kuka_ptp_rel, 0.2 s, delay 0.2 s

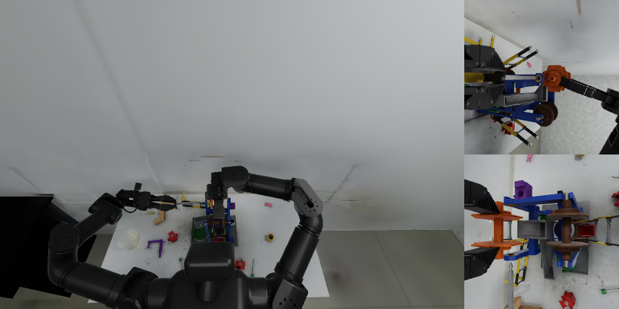R joints -127 -31 104 -107 -9 -17 82, 424 -9 337, 34 2 -94, -5 100 0, 53. L joints 42 110 17 -95 82 -24 -65, 422 223 269, 5 -94 -34, -100 -6 0, 21. Camera -91 -56 1232, 67 -3 -74, -2 -100 2

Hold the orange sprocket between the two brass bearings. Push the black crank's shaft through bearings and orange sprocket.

R: PTP_REL {A1 0.30, A2 -0.06, A3 0.27, A4 -0.47, A5 0.49, A6 0.43, A7 -0.40}
R: GRIP(12.5)
L: PTP_REL {A1 -0.14, A2 0.19, A3 -0.01, A4 -0.60, A5 -0.04, A6 0.23, A7 0.63}
L: GRIP(0.0)
